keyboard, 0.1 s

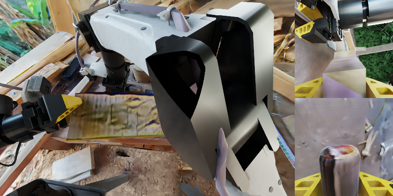R -127 360 255, -17 98 4, 14 -2 99, 34. L -189 258 134, 84 17 51, 28 -95 -15, 40. Camera 404, -5 87 49, 100 6 0

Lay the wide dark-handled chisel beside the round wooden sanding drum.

R> f3 q1 x34 L> x39
